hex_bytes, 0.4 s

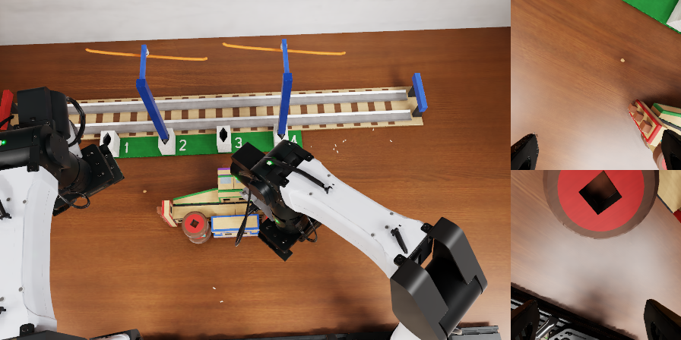R 76 785 176, 18 97 -19, 71 0 70, 68. L -286 698 253, -4 98 19, 86 -6 50, 79. Camera 899, 0 93 37, 100 0 0

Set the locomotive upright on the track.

82F9478157D088B93A44B7DCA5180F7B975B94B24E
